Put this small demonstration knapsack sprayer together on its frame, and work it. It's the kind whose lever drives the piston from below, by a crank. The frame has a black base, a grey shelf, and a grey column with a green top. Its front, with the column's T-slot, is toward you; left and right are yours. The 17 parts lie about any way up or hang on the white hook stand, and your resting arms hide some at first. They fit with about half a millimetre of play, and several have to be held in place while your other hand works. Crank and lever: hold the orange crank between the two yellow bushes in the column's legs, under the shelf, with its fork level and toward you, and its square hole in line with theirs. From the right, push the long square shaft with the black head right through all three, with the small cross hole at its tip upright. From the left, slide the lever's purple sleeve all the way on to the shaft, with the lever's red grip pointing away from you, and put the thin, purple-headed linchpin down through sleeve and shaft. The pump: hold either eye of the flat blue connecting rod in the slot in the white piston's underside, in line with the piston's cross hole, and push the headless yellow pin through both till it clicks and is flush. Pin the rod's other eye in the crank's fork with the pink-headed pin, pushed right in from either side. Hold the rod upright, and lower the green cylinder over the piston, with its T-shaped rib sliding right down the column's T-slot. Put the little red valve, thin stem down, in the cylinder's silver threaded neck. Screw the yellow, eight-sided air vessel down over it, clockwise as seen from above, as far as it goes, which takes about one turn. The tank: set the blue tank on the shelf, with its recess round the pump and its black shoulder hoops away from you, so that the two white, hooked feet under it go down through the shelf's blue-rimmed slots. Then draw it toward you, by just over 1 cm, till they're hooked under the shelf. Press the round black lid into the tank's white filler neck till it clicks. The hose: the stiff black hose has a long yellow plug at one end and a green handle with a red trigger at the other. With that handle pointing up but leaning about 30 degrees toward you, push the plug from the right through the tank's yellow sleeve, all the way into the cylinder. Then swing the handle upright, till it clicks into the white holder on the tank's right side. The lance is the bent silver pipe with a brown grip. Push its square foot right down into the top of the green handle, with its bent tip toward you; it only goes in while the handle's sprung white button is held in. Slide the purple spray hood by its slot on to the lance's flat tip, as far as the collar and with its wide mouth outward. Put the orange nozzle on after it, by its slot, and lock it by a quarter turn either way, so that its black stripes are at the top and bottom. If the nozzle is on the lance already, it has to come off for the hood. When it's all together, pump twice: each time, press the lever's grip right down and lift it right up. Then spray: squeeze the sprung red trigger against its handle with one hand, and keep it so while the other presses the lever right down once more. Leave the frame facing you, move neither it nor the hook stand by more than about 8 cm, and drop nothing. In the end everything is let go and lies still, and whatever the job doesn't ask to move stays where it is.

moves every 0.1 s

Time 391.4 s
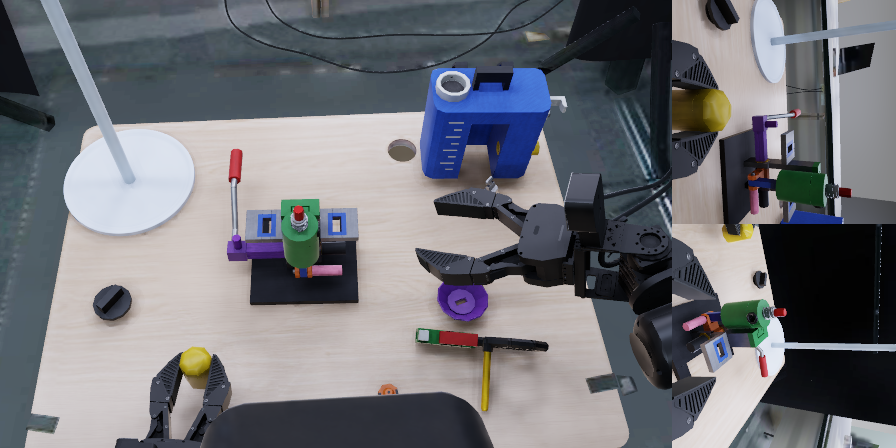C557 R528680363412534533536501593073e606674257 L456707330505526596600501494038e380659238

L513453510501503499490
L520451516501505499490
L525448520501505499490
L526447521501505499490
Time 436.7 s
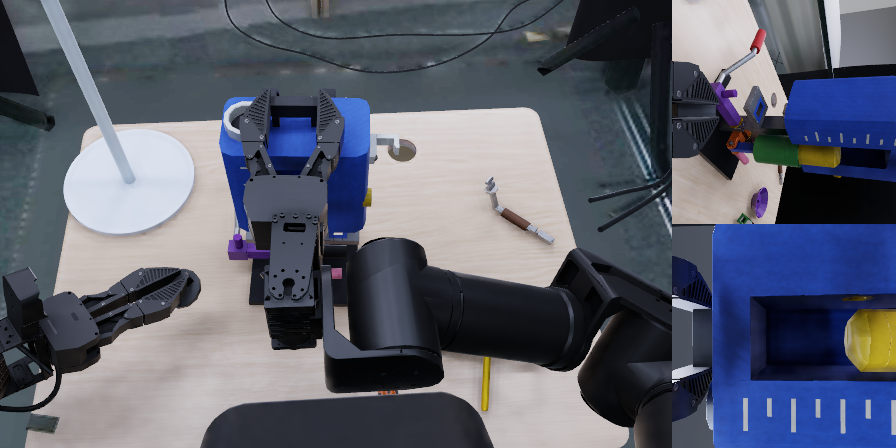C557 R490638381502500600400500502052e574657310 L449699355575527561563500423012e390671233

R500497499
hold
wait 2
R501502500
R501504500
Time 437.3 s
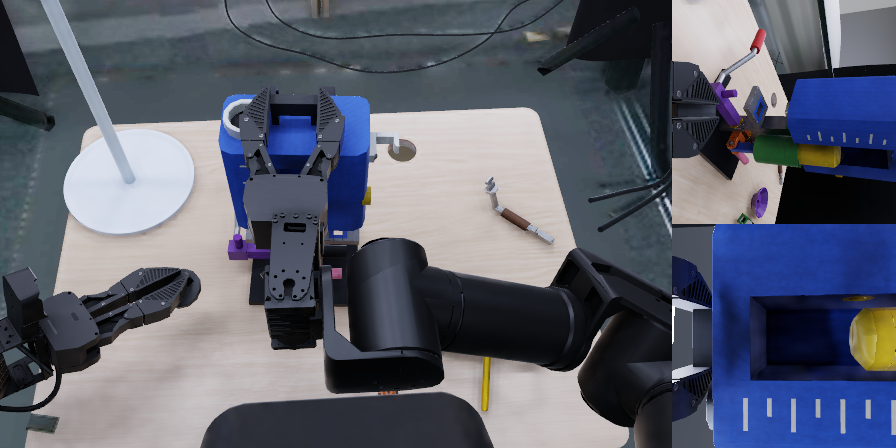C557 R490638381502499600400499502052e574658310 L449699355575527561563500423012e390671233

R500507500
R500508500e496512492
R501510500e495515490
R501511500
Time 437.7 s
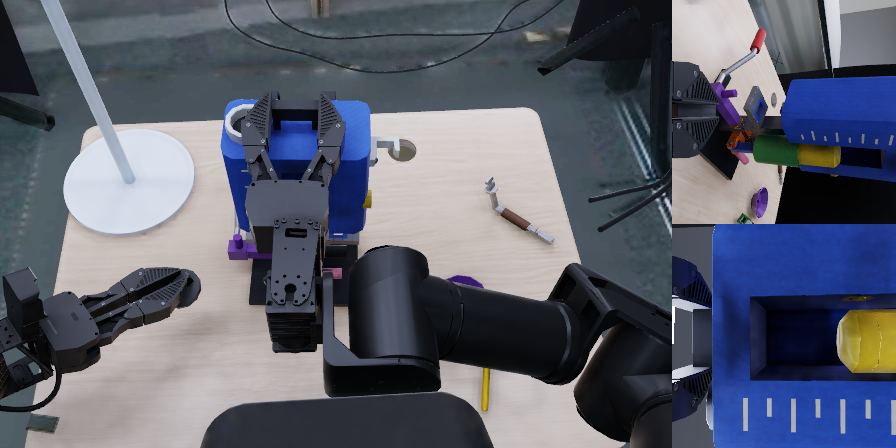C557 R490640381502498600400500502052e573661308 L449699355575527561563500423012e390671233

R500510499
R500509500
R500509500e496510493
R500509501e495512491
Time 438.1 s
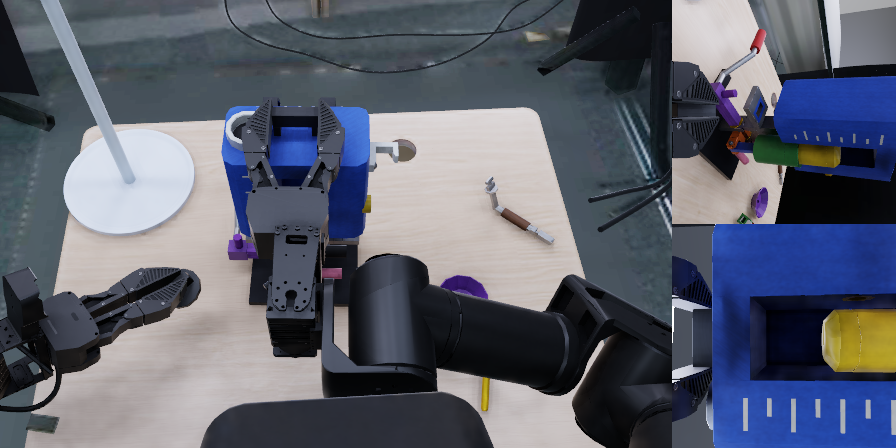C557 R490643381502498600400500502052e573663306 L449699355575527561563500423012e390671233

R500510500
R500509500
R500508500
R500509500
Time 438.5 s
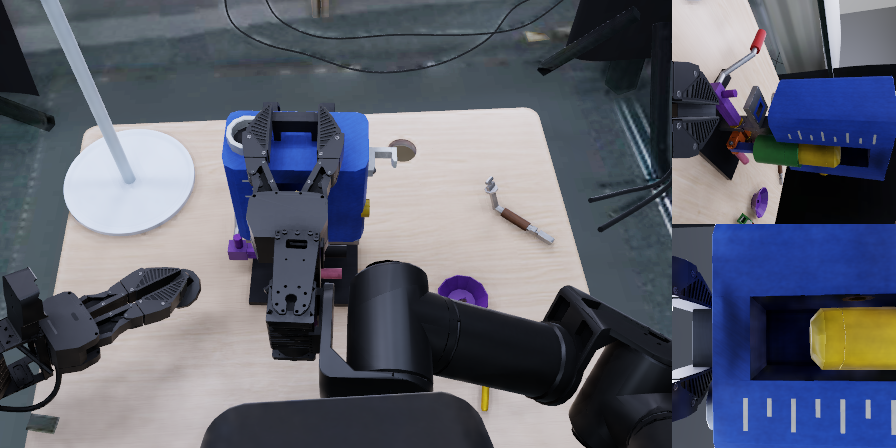C557 R490645381502499600400499502052e573665304 L449699355575527561563500423012e390671233

R500509500e496509492
R501510500e496510491
R501510500
R500508499
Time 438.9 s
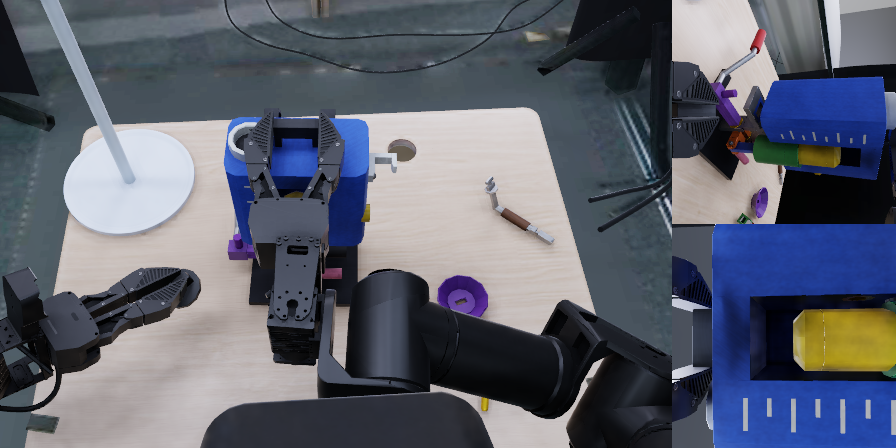C557 R490648381502499600400499502052e573668301 L449699355575527561563500423012e390671233

R500508500
R499510500
R500509500e497507493
R500509500e497508492
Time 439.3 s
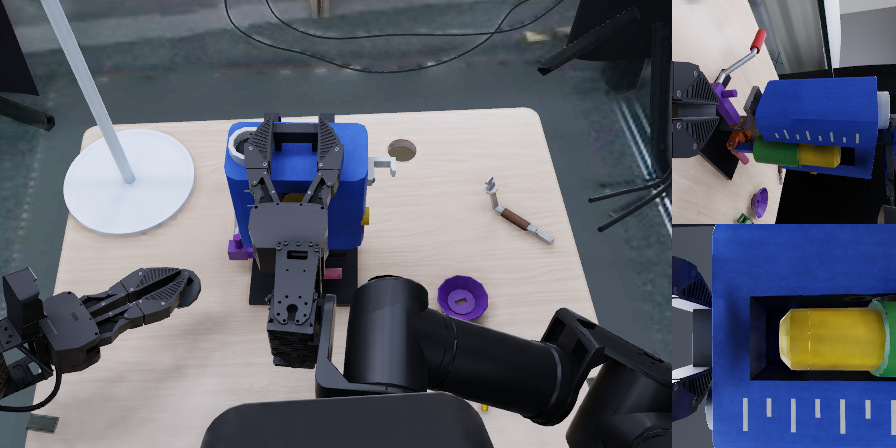C557 R490650381502498600400500502052e572670299 L449699355575527561563500423012e390671233

R501510500
R500511500
R499514500
R499517499
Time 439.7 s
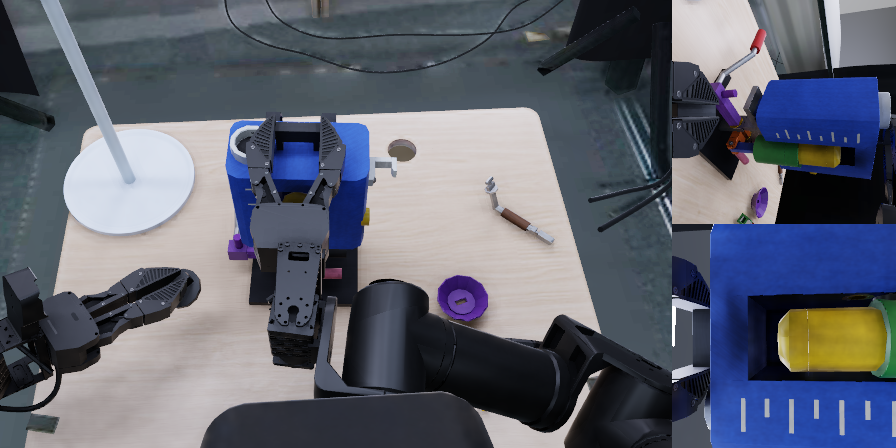C557 R490651381503497600400499503052e572671298 L449699355575527561563500423012e390671233

R500500500500500500490
R500500500500500500490
hold
R499505500
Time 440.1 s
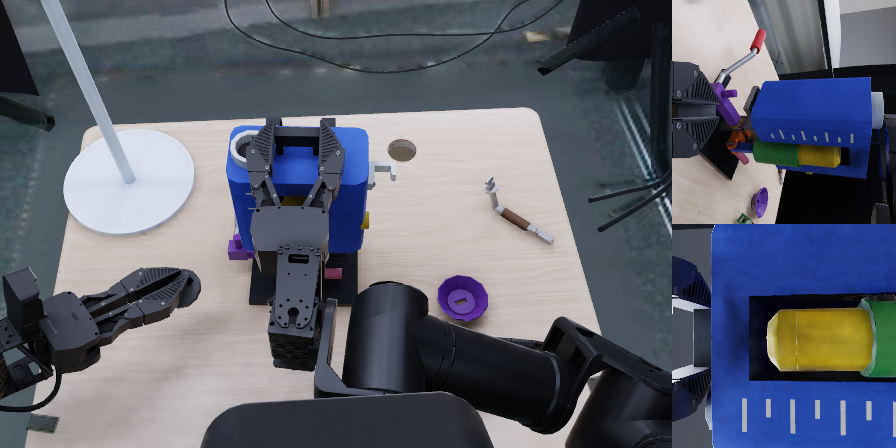C557 R490651381503498600400499503052e572671298 L449699355575527561563500423012e390671233

R500503500
R500502500
R500502499
R499505499
R499508498498500499490
R499508499
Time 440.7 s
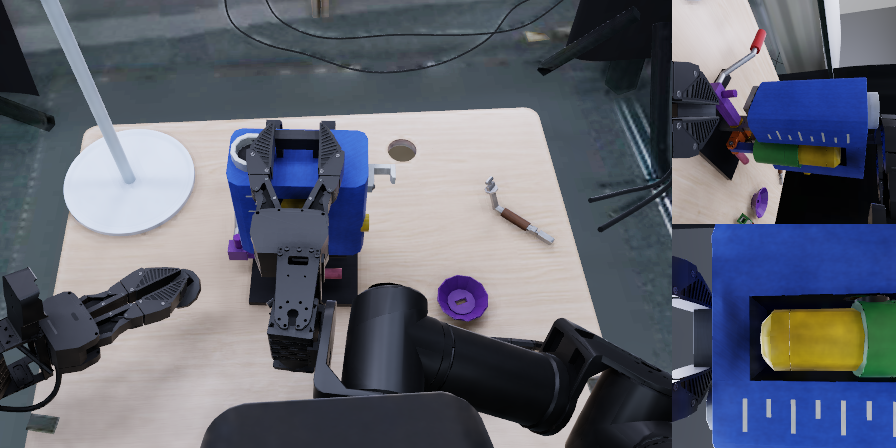C557 R490653381503499600400499503052e572671297 L449699355575527561563500423012e390671233

R500507499
R500509499
R500510499
R500508500
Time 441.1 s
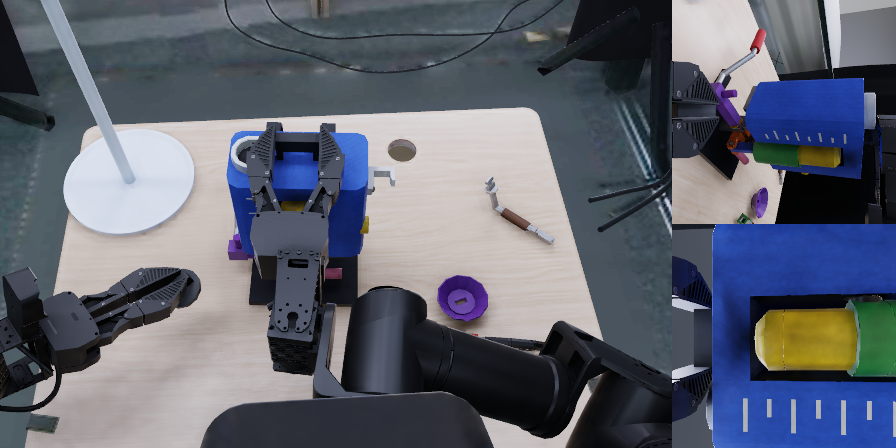C557 R490653380503498600400499503052e572672297 L449699355575527561563500423012e390671233

R499508500e498504495
R499508500e498504496
R500507500
R500507500
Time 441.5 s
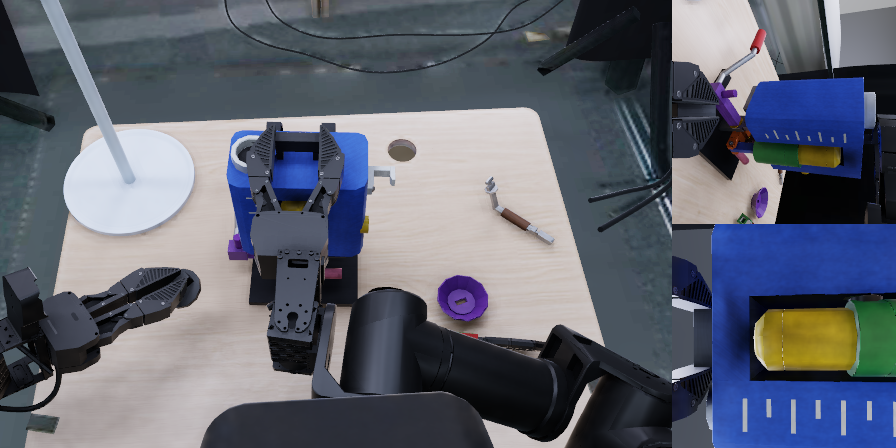C557 R490653381503498600400499503052e572672296 L449699355575527561563500423012e390671233

R500507499
R499508499
R499508499
R500507499
R500507499
R499508499
R499508499
R500507499
R500507499
R499508499
R499508499
R500507499
R500507499
R499508499
R499508499
R500507499
R500507499
R499508499
R499508499
R500507499
R499507498
R498508497
R498508495
R498507493
R498507492
R498507492
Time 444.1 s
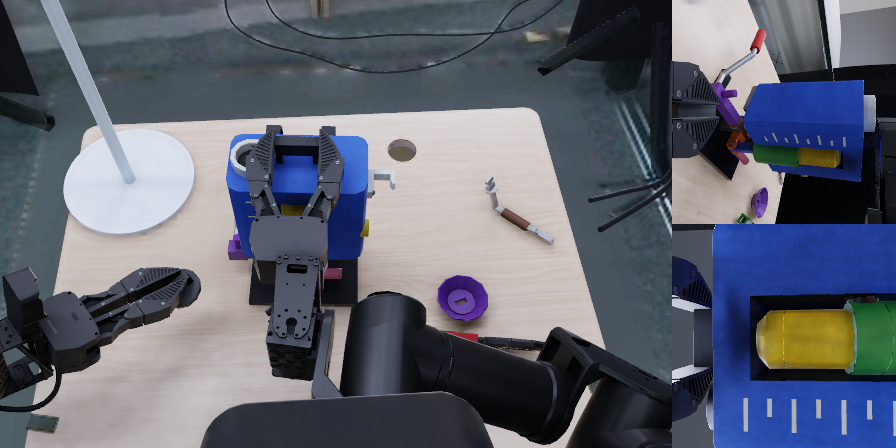C557 R490654379503498600400499503052e572673296 L449699355575527561563500423012e390671233

R498508492
R498508492
R498508494e498506493
R498508496e498505494
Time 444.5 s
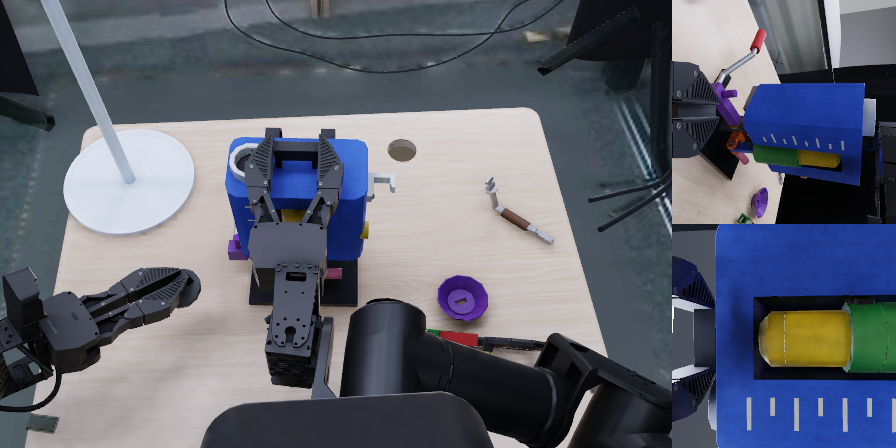C557 R490653377503498600400499503052e572674295 L449699355575527561563500423012e390671233

R499508497
R499508498
R499508498
R499508498
R499508498
R499508498
R499506499
R499505499
R499504500
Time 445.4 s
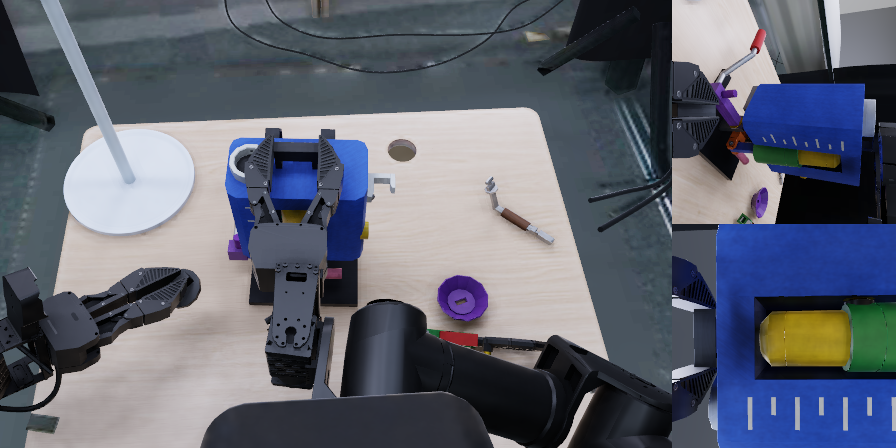C557 R490653377503498600400499503052e571674294 L449699355575527561563500423012e390671233

R500503500498500499490
R500504500497500499490
R500504501497500499490
R500504501497500500490
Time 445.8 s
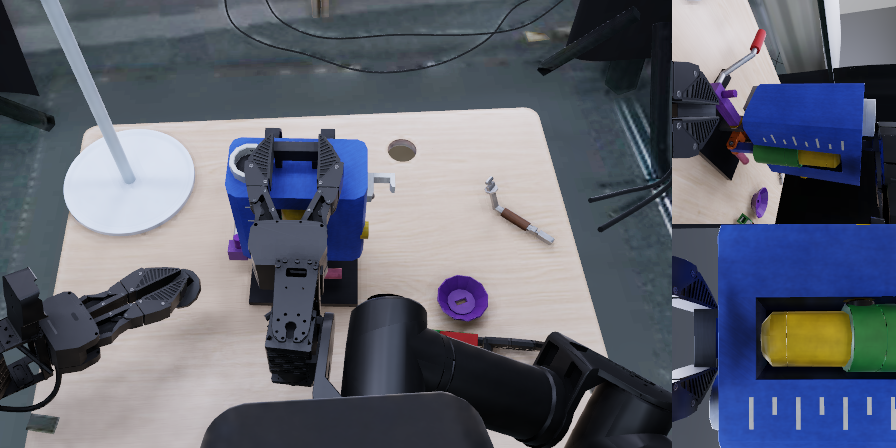C557 R490654377503501600400500503052e571674295 L449699355575527561563500423012e390671233

R500504501497500500490e496503496
R499504500497500500490e496504496
R499504500497499500490
R499504499
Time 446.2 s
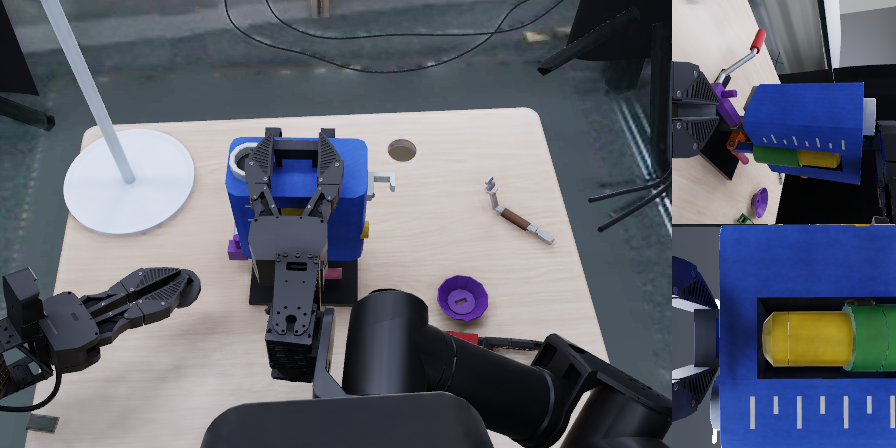C557 R490654378502503600400500502052e570674294 L449699355575527561563500423012e390671233

R499504499
R499504499
R499504499
R499504499
R499504499
R500503499
R500503500
R500503500
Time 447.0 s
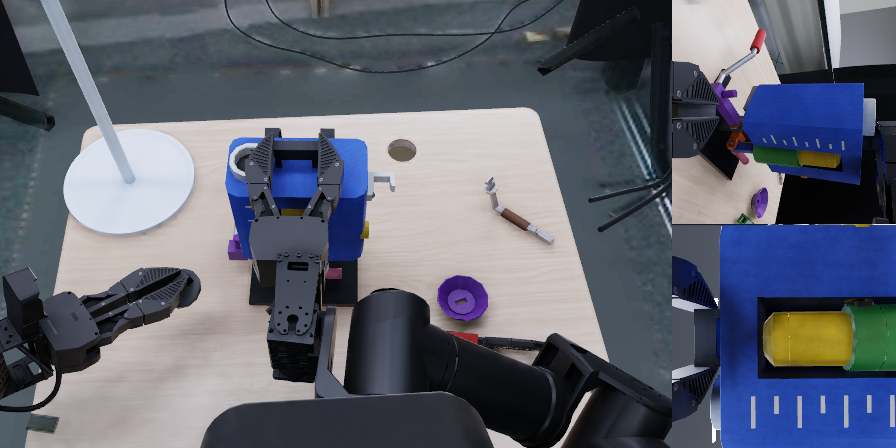C557 R490654378502504600400499502052e570674294 L449699355575527561563500423012e390671233

R500503500
R500502500
R500501500
R500500500
R500499500499500499490
R500499500498501499490
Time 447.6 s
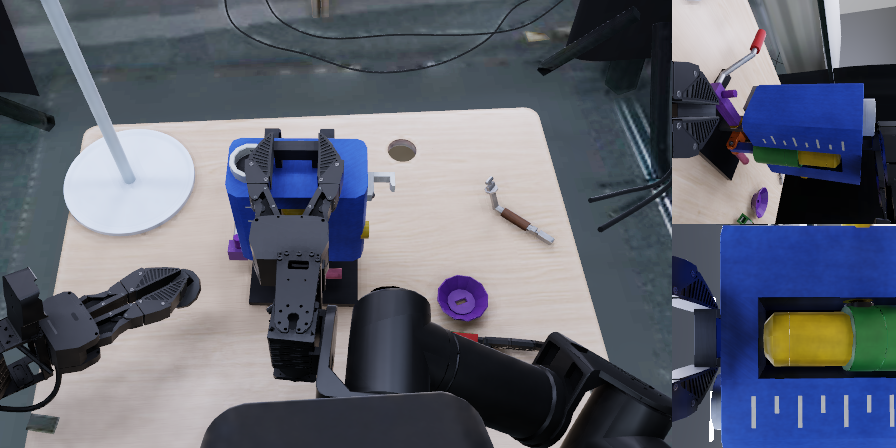C557 R490654377502505600400500502052e570674294 L449699355575527561563500423012e390671233

R500499500498501500490
R500499500498500500490
hold
R500499500498500500490
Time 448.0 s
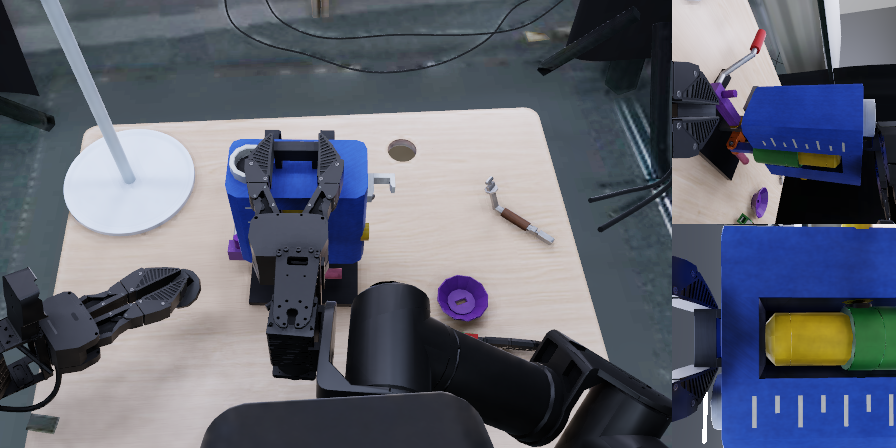C557 R490654377502508600400500502052e569674295 L449699355575527561563500423012e390671233

hold
hold
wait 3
R500501500
R500503500
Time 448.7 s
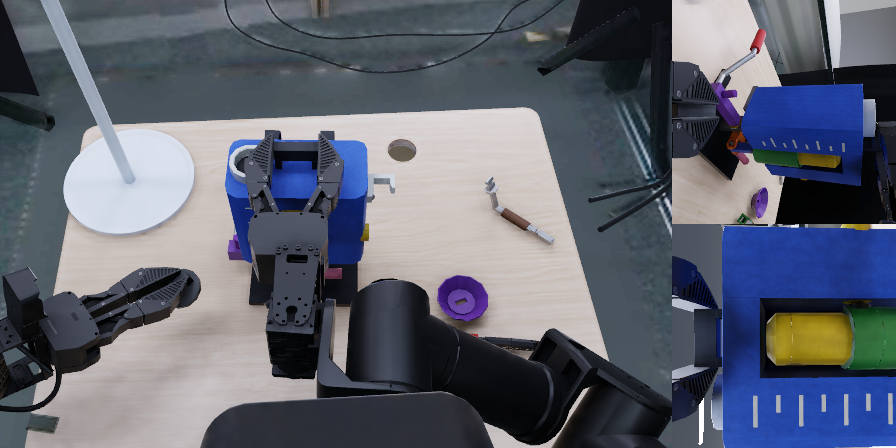C557 R490654377502509600400500502052e569674295 L449699355575527561563500423012e390671233

R500502500500500500514
R500502501499500500514
R500502501499500500513
R501500501500500500506
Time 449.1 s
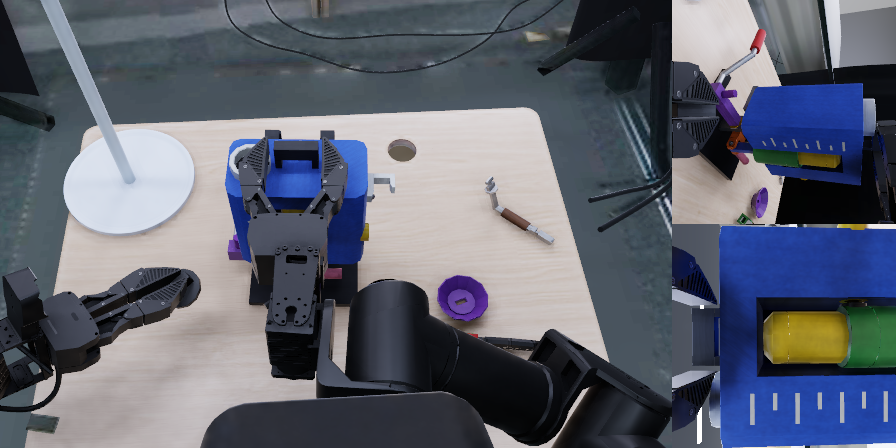C557 R489655377502510599400500502063e569674295 L449699355575527561563500423012e390671233

hold
hold
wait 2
R500497487
R500495473
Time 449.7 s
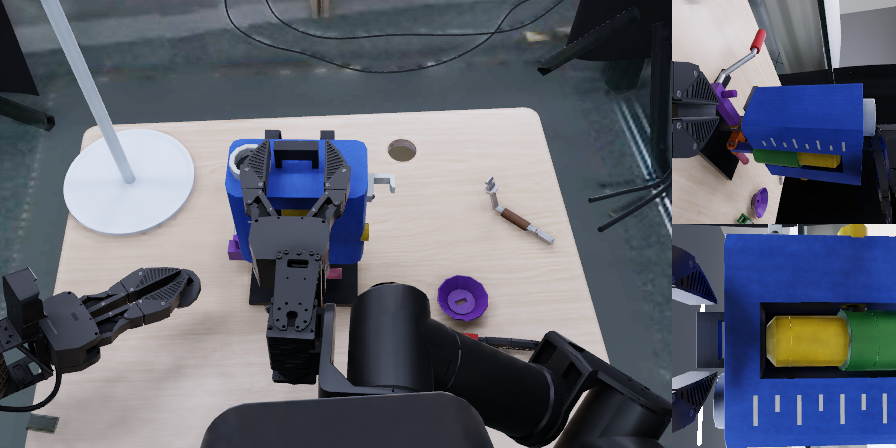C557 R490654374502510599400500502064e569675294 L449699355575527561563500423012e390671233

R498495465
R497496467
R497498478e492510487
R497479488e482504496
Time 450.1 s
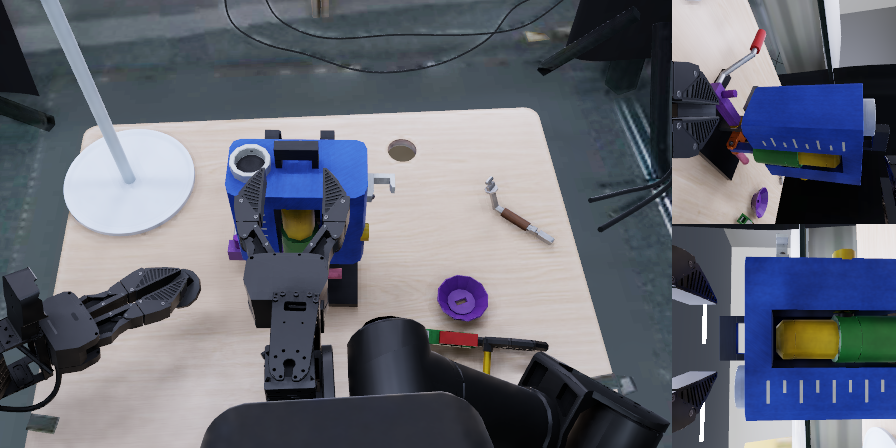C557 R490652364502510600400500502064e568677291 L449699355575527561563500423012e390671233

R499459493
R500463497
R500483500
hold
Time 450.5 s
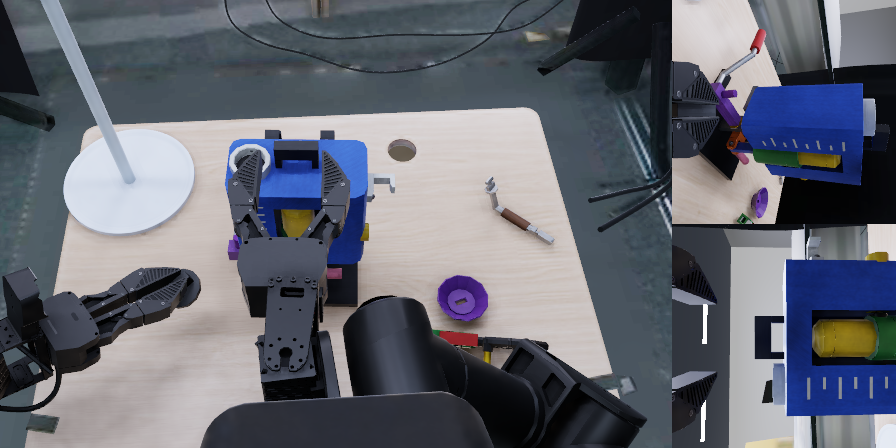C557 R490642362502510599400500502064e561676293 L449699355575527561563500423012e390671233

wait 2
R500500500e499500500
R499502501498499504500e500501499
R499504501494498508500e501502497
R500506501491498512500e503503495
R501506502490498517500e504504493
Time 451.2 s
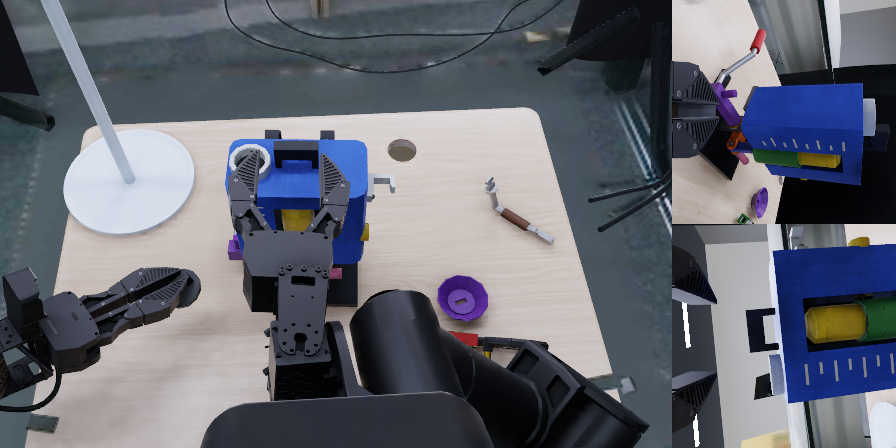C557 R489644363497519598401486499064e562677292 L449699355575527561563500423012e390671233

R501507501488497521500e506506491
R503507501486497523500e507506490
R506504502484498526500e507507489
R509502503483499529500e508507487
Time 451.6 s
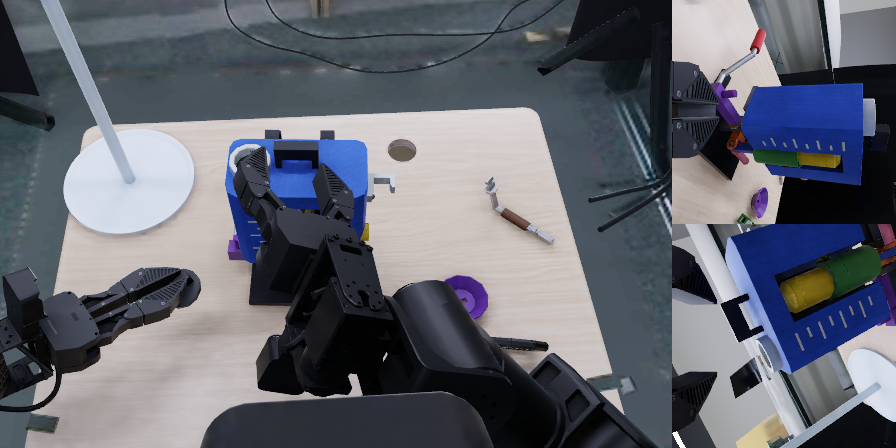C557 R489646363484534593409458500064e564679288 L449699355575527561563500423012e390671233

R512500503482501532500e509508486
R516499504482502534500e510508484
R521497505482503535500e511508483
R528497506481505535500e512508482
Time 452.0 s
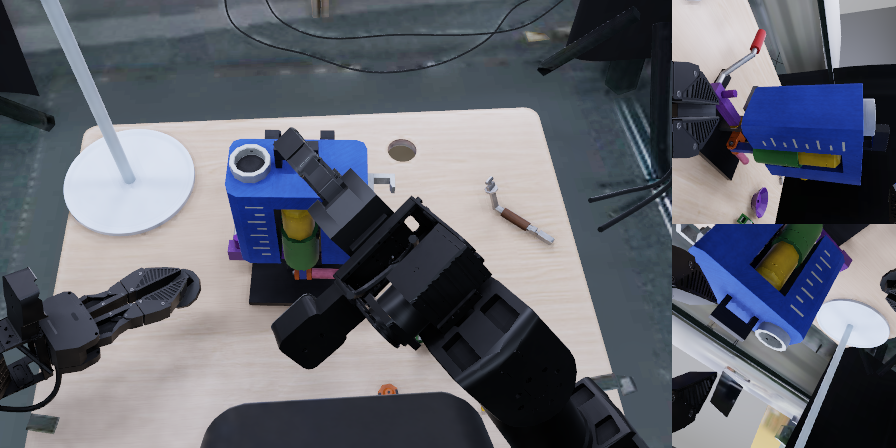C557 R495644364462546581445419520064e568682282 L449699355575527561563500423012e390671233

R533496507480506535500e512507482
R537497508480507535500e512507481
R542500509480509535500e512506479
R545504508480511534500e513506478
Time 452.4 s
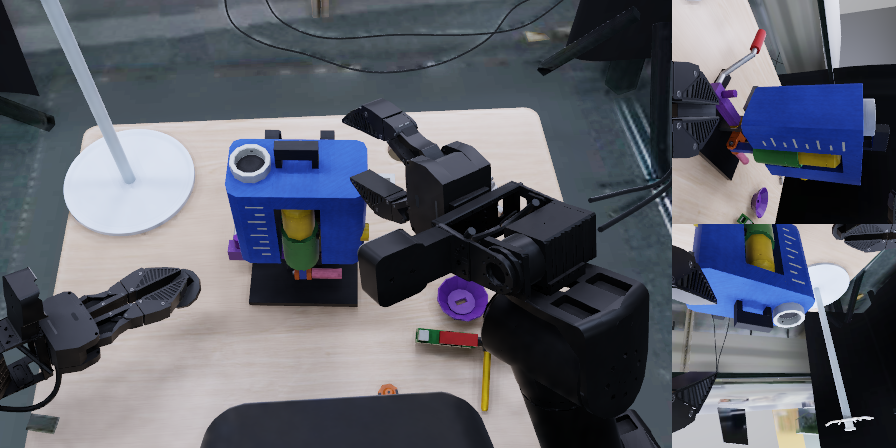C557 R506643366447545572487412545064e572685275 L449699355575527561563500423012e390671233

R547508506480512532500e513505478
R547512503480512529500e513504478
R547516501480512527500e512503479
R545519499480512525500e512502479
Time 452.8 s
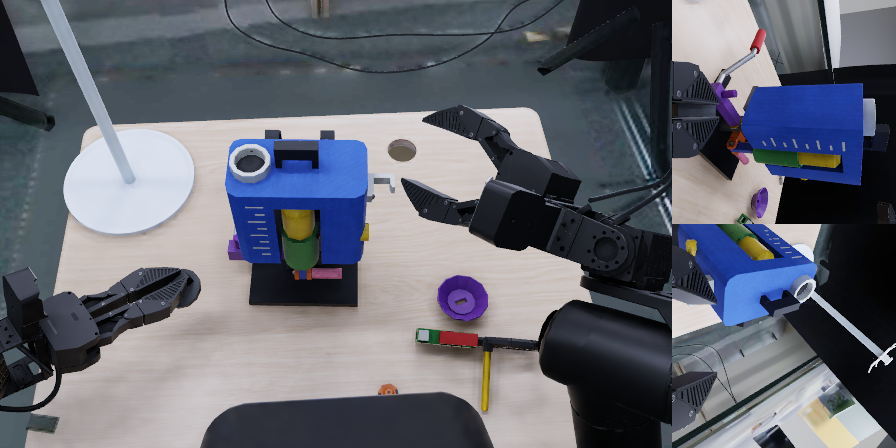C557 R526648367438540568535437569064e577686266 L449699355575527561563500423012e390671233

R542522496480511523500e512502479
R538524492481511521500e511501479
R534525490482510518500e510501480
R529524487483509515500e510500482
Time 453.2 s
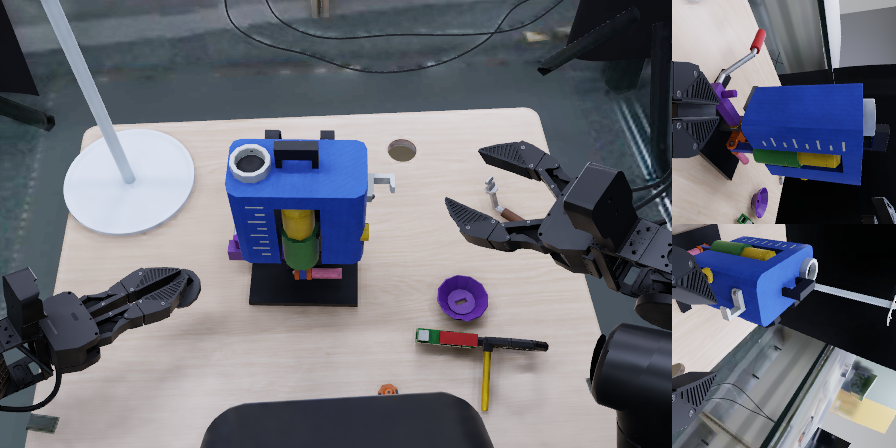C557 R539657364435540565559472576064e581687259 L449699355575527561563500423012e390671233

R526522487485508512500e509499484
R521521486487507510500e507499485
R517519487488506508500e506499487
R513515488490504506500e505499490
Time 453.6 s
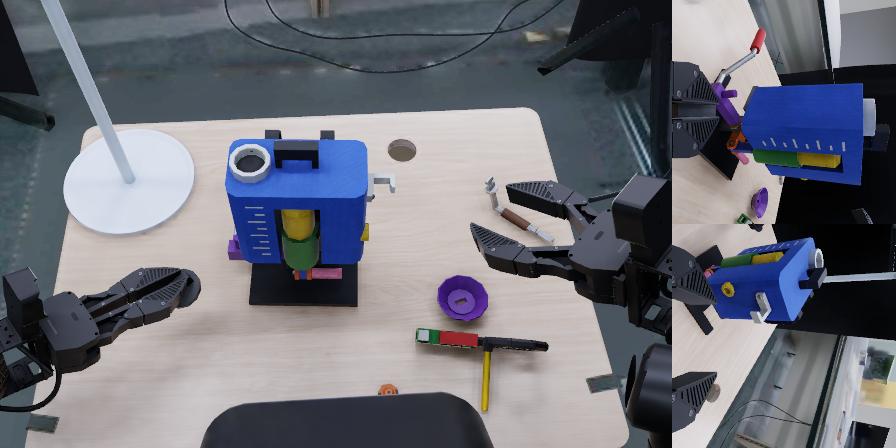C557 R546664359435542563567493574064e584686254 L449699355575527561563500423012e390671233

R509510491493503504500e504499493
R505507495496502503500e502499494
R503503498e501500496
R502502499
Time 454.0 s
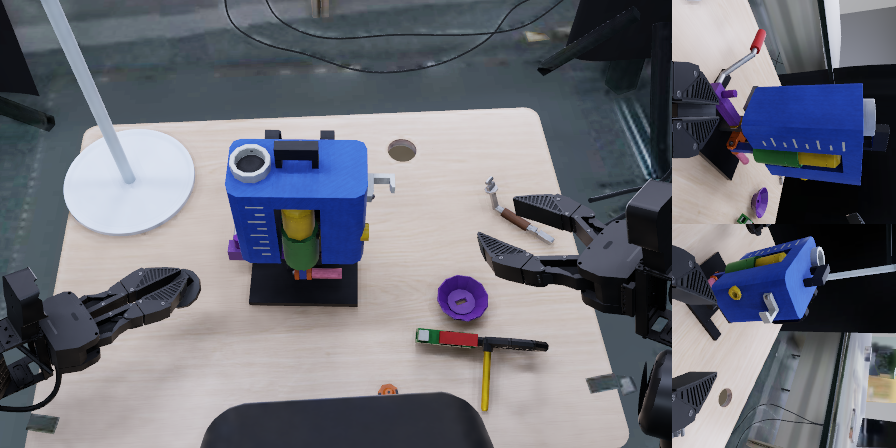C557 R548667357435543562569501572064e585686252 L449699355575527561563500423012e390671233

hold
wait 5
L505478503499501501490
L510457507498502502490
L512441510500503503490
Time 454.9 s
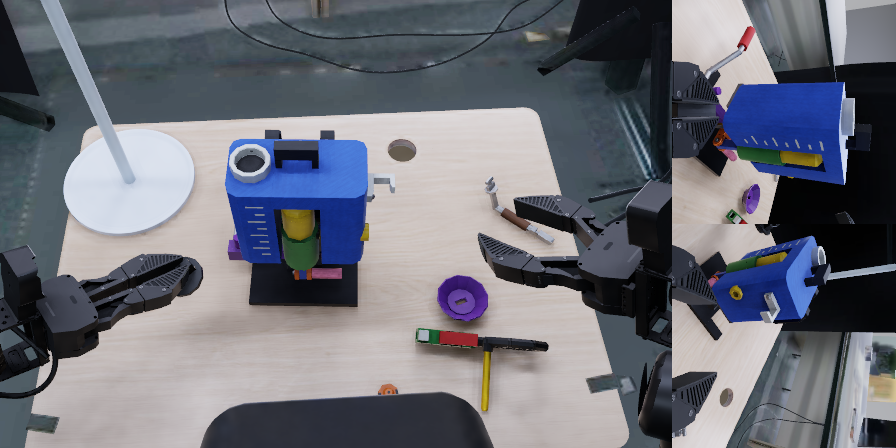C557 R548667357435543562569501572064e585686252 L451689356575530559562498422012e387668236

L512443510500503504490
L512443509500502504490
L512442509501502503490e492489528
L512442509501503503490e494489532
